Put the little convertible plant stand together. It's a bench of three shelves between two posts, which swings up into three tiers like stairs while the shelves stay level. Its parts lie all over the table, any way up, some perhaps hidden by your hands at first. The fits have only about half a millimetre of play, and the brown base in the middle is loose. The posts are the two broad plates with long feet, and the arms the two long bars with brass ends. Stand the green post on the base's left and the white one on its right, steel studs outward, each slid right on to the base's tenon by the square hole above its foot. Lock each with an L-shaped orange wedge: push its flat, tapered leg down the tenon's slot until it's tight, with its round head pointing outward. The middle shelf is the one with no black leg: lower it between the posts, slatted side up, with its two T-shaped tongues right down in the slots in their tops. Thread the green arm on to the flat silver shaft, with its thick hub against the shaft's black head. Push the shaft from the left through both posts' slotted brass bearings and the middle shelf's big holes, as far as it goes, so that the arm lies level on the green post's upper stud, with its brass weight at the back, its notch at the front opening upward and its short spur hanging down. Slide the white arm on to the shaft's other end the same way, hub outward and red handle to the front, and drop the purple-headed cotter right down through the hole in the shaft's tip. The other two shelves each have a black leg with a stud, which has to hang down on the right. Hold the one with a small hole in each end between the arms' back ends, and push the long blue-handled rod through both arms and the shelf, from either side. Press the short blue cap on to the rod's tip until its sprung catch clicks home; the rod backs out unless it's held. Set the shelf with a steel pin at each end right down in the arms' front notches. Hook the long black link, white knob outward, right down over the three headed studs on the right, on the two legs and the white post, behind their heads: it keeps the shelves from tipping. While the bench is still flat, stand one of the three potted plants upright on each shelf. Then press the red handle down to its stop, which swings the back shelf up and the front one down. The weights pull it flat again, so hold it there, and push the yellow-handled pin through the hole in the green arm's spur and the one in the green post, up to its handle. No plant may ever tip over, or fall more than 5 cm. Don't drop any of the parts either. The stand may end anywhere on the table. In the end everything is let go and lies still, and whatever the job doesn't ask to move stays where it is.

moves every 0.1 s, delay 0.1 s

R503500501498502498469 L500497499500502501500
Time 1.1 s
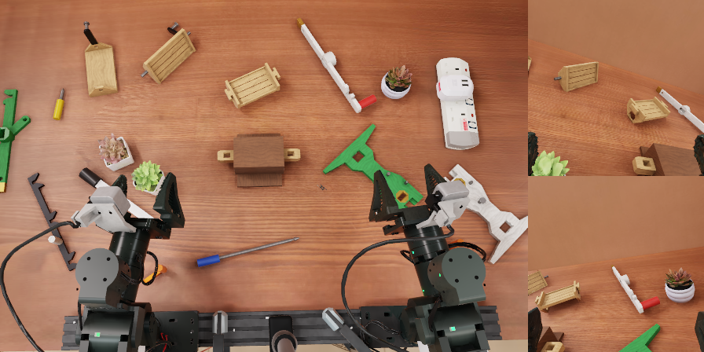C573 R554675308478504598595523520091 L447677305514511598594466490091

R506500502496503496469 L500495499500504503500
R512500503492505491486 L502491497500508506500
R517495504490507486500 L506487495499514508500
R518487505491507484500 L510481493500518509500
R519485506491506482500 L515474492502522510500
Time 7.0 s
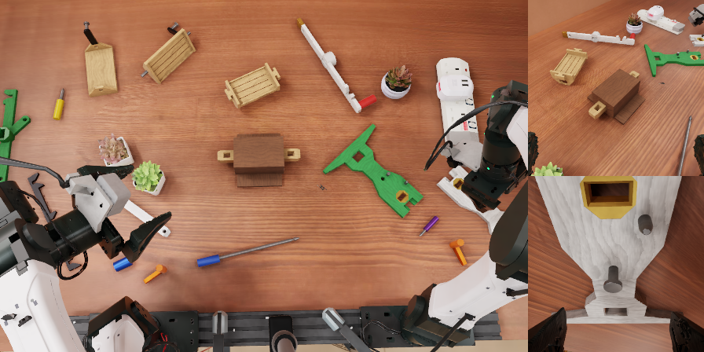C573 R607711302527591468575501566061 L453662294570541558563501423091

R502509494
R502509494
R501507495
R500506495
R501507495
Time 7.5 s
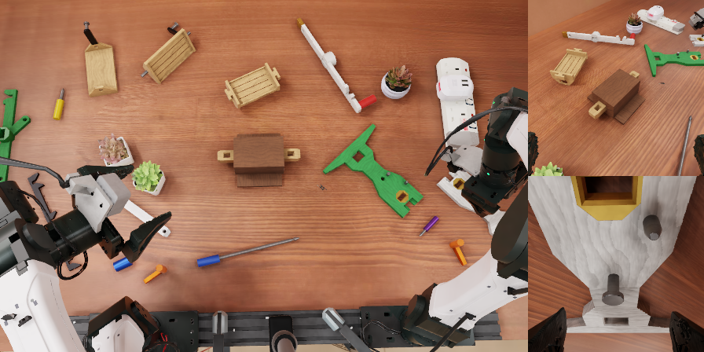C573 R608714300527591467575501566061 L453662294570541558563501423091

R501508495
R501508495
R501508495
R501508495
R501508495
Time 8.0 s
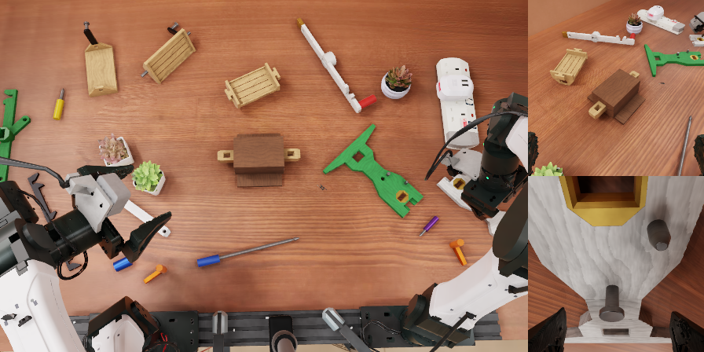C573 R609717299527591468576501566061 L453662294570541558563501423091

R501508495
R501508495
R501508494
R500506495
R499503496
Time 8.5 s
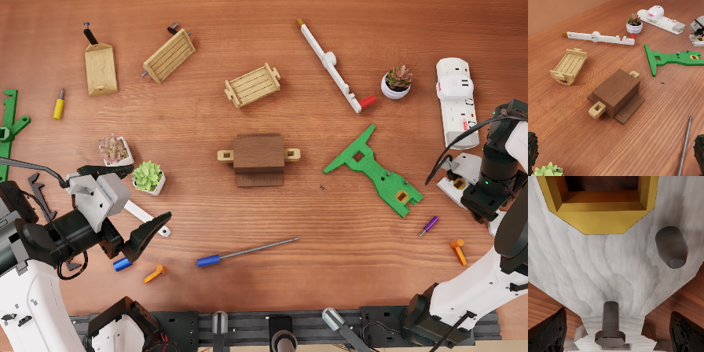C573 R610720298527591467576501566061 L453662294570541558563501423091

R499501498
hold
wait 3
R499501499499499500460
R500500499499499500460
R500500500500499500462
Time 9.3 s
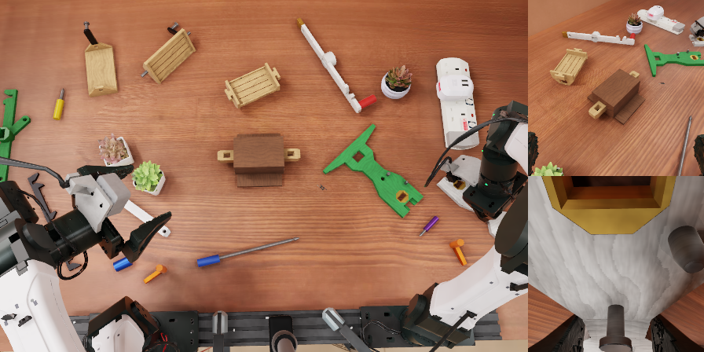C573 R610721298527590467575502566034 L453662294570541558563501423091

R500500500500500500468
R500500500500500500468
R500500500500500500468
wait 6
R500490501
R500480501
R501470502
R504463508504500498490
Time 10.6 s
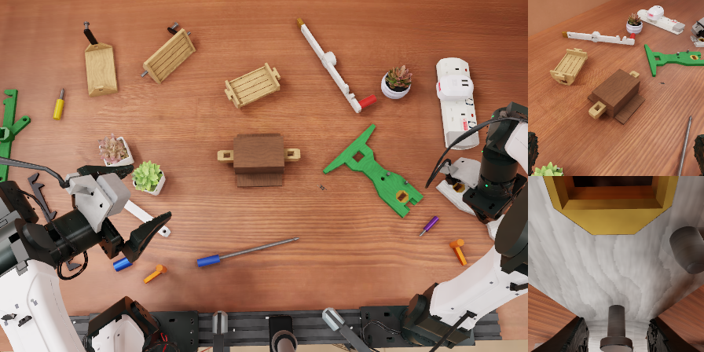C573 R608718294524589461575509566034 L453662294570541558563501423091

R507467515508500496490
R507474516509500496490
R505482512507500497490
R505484511506500497490
R505484511506500497490
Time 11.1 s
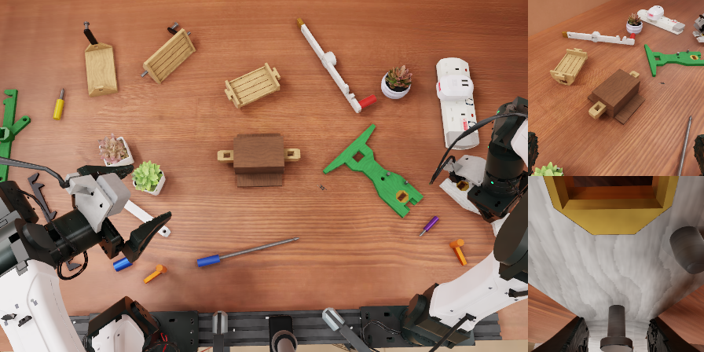C573 R609714296525590463575506566034 L453662294570541558563501423091

R505484511506500497490
R504487509505500498490
R502492506503500499490
R501497502
hold
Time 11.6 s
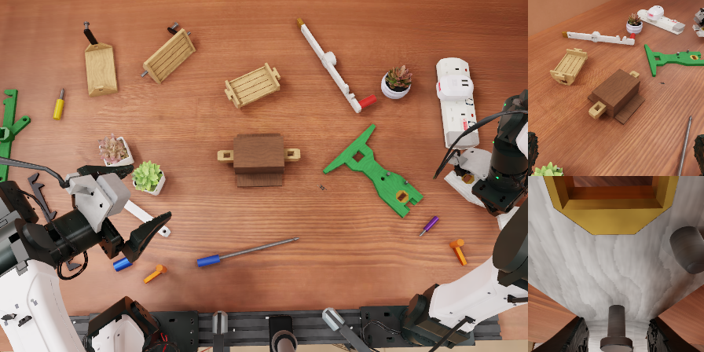C573 R610711298527591467575501566034 L453662294570541558563501423091

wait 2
R498500501
R496501502500499501490
R489493507501497504490
R484485510503496507490
R472474519507493513490
R461467525510491518490
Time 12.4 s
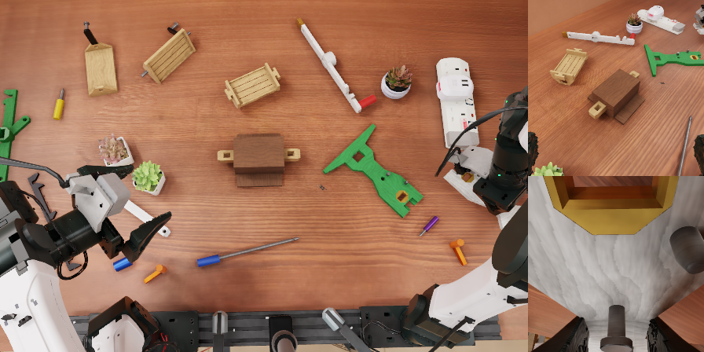C573 R607706299523592468573505568034 L453662294570541558563501423091

R453468528511490522490
R450473529511489524490
R447478528511489525490
R446478527511489526490
R446480526509489527490
